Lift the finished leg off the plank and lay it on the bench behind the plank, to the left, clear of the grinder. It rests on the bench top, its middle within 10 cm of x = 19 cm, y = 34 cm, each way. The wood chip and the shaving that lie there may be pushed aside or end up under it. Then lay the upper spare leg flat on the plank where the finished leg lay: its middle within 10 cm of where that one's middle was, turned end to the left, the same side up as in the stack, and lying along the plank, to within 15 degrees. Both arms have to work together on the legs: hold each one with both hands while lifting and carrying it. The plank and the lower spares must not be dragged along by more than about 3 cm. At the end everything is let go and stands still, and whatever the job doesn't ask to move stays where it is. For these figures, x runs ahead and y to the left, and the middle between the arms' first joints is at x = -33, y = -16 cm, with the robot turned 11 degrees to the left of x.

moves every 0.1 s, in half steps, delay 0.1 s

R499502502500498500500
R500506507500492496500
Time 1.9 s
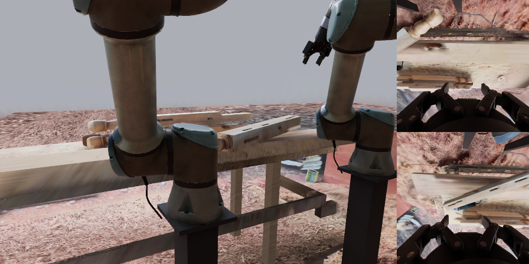C511 R632492605476588540412498453087 L442486508477586546411500455087

R499514513500484493500
R499524521498474487500
R497530528498464485500
R495538535498456480500
R492544540499450478500
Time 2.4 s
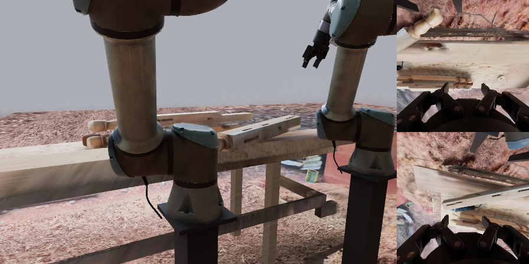C511 R632497609477591535422505437087 L442486508477586546411500455087

R488552542499444476500
R486560545497438475500
R480566547497432475500
R478572547496428476500
R472576546496426476500
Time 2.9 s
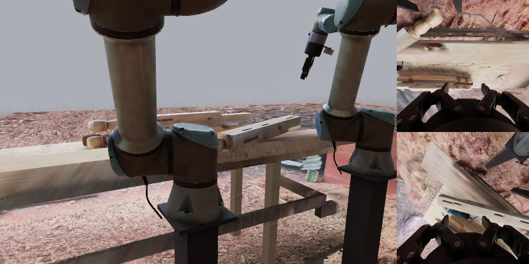C511 R629510619481595523462515409087 L442486508477586546411500455087

R468582544496426476500
R466586540498424477500
R463588536495424481500
R463588533494426482500
R462586528494430482500
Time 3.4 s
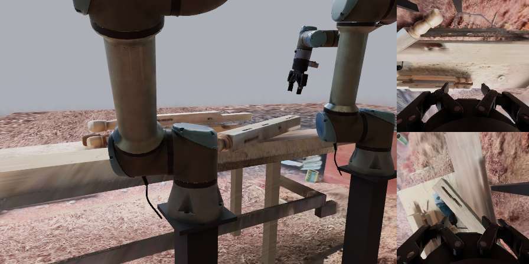C511 R621530628488599510523513404087 L442486508477586546411500455087

R462582523494434482500
R463576517494440487500
R467570515493446489500
R472560511494452491500
R476550509495460492500
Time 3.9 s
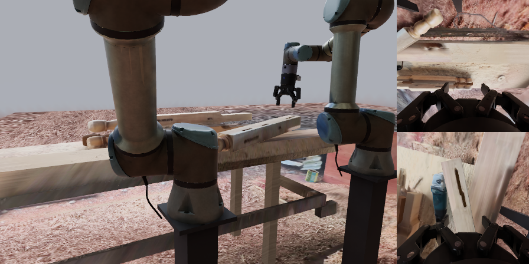C511 R613548633496600501567503426087 L442486508477586546411500455087

R482536506497472493500
R489522503499484497500
R494510501499492497500
hold
hold
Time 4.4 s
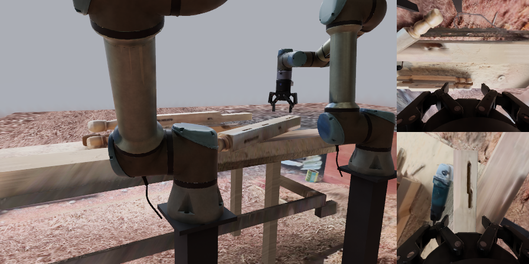C511 R610554633500600499579499439087 L442486508477586546411500455087

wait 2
L509508515497506501500
L540530558491520499500
L590564612480540497500
L647600654469558497500
L701630669463572498500
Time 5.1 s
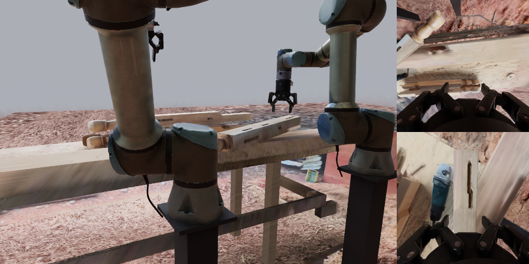C511 R610554634500600499579499439087 L452493521485589542405498470087

L644592610477548500500
L670606594474552500500
L714632581467562503500
L691618567472556504500
L687616536475552503500
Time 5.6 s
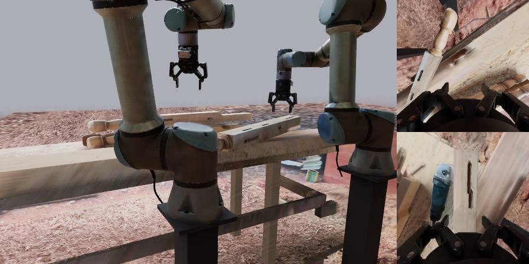C511 R610554634500600499579499439087 L495521547500598522402496519087

L699626513474556505500
L675612507476548504500
L642592487482540506500
L620582480483534504500
L621584476482534506500
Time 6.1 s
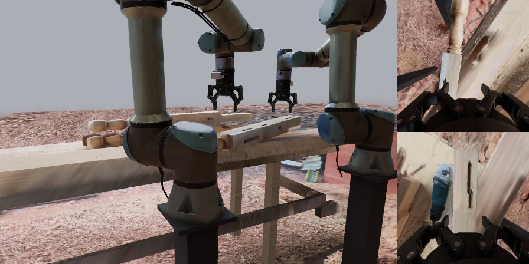C511 R610554634500600499579499439087 L532544549501600504415499553087

L551536489492514502500
L514508497
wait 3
R500512500 L501512498
R500524500 L503524499
R501532498 L503534499
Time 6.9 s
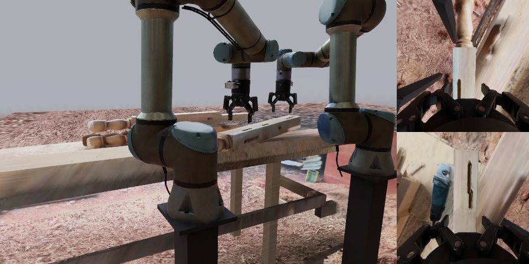C511 R610555634500600499579499439087 L543553547500600499421501561087

R501522498 L503522499
R501520498 L501520498
R500522500 L501520498
R501526498 L501526498
R501524498 L501524498
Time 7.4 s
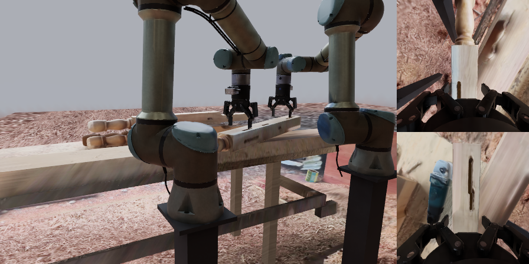C511 R610560634500600499579499439087 L543558547500600499421501561087

R501516498 L501516498
R500514500 L500516500
R500514500 L502516501
R501518498 L502518501
R501516498 L501516498
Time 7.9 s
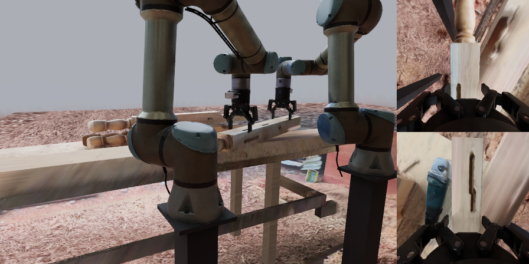C511 R610564634500600499579499439087 L543562547500600499421501561087

R501514498 L501514498
R500514500 L501514498
R501514498 L500512500
R501510498 L500510500
R501508498 L500508500
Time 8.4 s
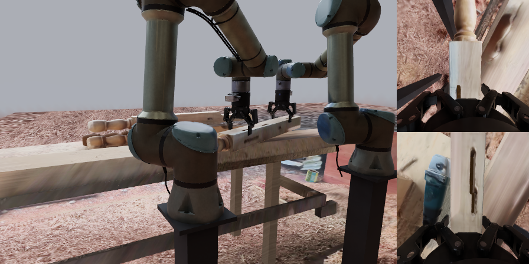C511 R610567634500600499579499439087 L543565547500600499421501561087

R500508500 L500508500
R500510500 L501510498
R501508498 L500510500
R501508498 L500508500
R501506498 L500508500
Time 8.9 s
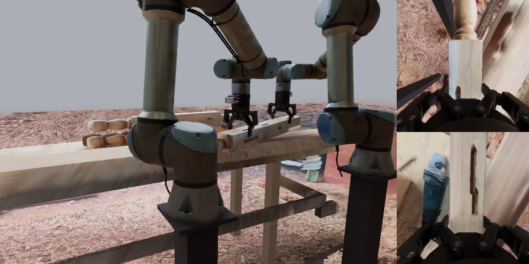C511 R610569634500600499579499439087 L543566547500600499421501561087

R500506500 L501508498
R501506498 L500508500
R501508498 L500506500
R501508498 L500506500
R500508500 L499506497
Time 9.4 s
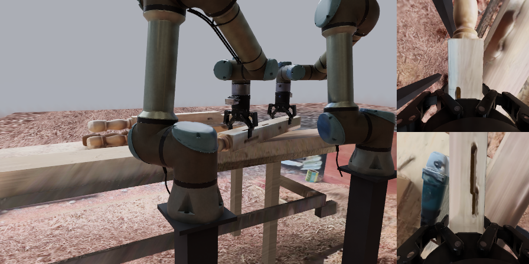C511 R610570633500600499579499439087 L543568547500600499421501561087

R500506500 L498508499
R501506498 L500508500
R501506498 L500506500
R501506498500500500460 L500504500500500500460
R501504498500500500460 L500504500500500500460
